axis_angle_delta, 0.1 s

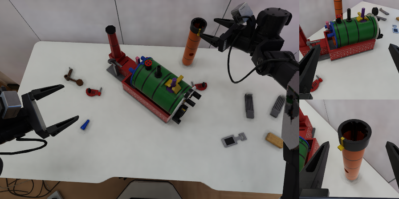R 616 -172 237, 63 73 -26, 76 -66 0, 80. L 320 230 275, 55 -82 -14, -83 -56 0, 97. Camera 146 11 729, 39 1 -92, 4 -100 0

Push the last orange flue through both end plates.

right position: 1.1 1.8 -0.7; rotation: 0.49 0.46 -0.74 0.5; gripper: 8.0
left position: 0.0 0.0 0.0; gripper: 9.8
